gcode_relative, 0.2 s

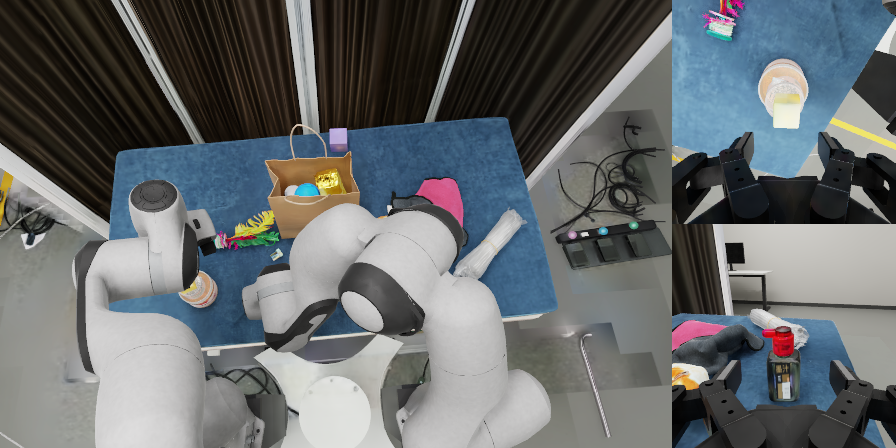R 319 -142 102, 18 -97 -18, -98 -18 0, 78. L 331 317 221, -10 22 -97, -92 -40 0, 58. Camera 54 -29 1165, 36 -1 -93, -6 -100 -1

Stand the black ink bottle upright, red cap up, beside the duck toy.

M2
